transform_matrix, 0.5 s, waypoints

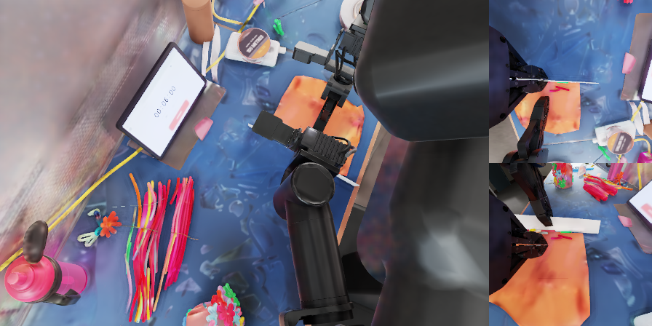R 130 -218 14, 4 56 -83, -5 -83 -56, 0. L 143 -146 34, 10 -25 -96, -10 -96 24, 2. Camera 147 188 949, 12 -27 -96, -92 -40 0
right matrix: 0.998 -0.049 0.039 0.130 -0.063 -0.825 0.562 -0.218 0.005 -0.563 -0.827 0.014; gripper: 0.000
left matrix: 0.991 -0.095 0.098 0.143 -0.068 -0.965 -0.254 -0.146 0.119 0.245 -0.962 0.034; gripper: 0.002

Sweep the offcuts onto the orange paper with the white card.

right matrix: 0.998 -0.050 0.036 0.130 -0.062 -0.824 0.563 -0.218 0.002 -0.564 -0.825 0.014
left matrix: 0.986 -0.146 0.079 0.143 -0.117 -0.949 -0.292 -0.143 0.118 0.278 -0.953 0.036; gripper: 0.001
